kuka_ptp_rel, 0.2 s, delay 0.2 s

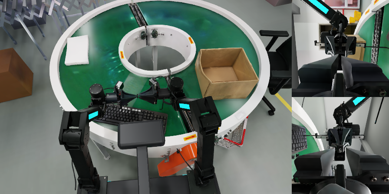R joints 14 115 62 55 -80 91, 376 5 220, -5 100 1, 0 -1 100, 24. L joints -6 110 57 53 82 -91, 375 39 221, 4 -100 -1, -1 1 -100, 4. Camera -143 -8 961, 57 -1 -82, -6 -100 -3

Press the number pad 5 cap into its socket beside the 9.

R: PTP_REL {A1 0.54, A2 -0.33, A3 0.67, A4 -3.62, A5 0.42, A6 -1.94}
R: GRIP(24.8)
L: GRIP(0.0)
